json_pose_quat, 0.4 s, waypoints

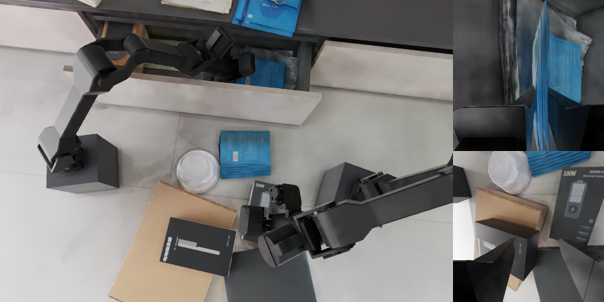R -102 -124 251, 6 43 -90, 3 -90 -43, 49. L 348 -40 113, 24 -63 -74, 0 -76 65, 7. Camera -114 -33 970, 23 2 -97, 11 -99 1
{"right": {"position": [-0.102, -0.124, 0.251], "rotation": [0.220, -0.975, -0.008, -0.035], "gripper": 0.049}, "left": {"position": [0.348, -0.040, 0.113], "rotation": [0.343, 0.931, 0.044, 0.114], "gripper": 0.007}}

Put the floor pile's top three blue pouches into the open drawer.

{"right": {"gripper": 0.050}, "left": {"position": [0.347, -0.038, 0.110], "rotation": [0.342, 0.932, 0.045, 0.112], "gripper": 0.034}}
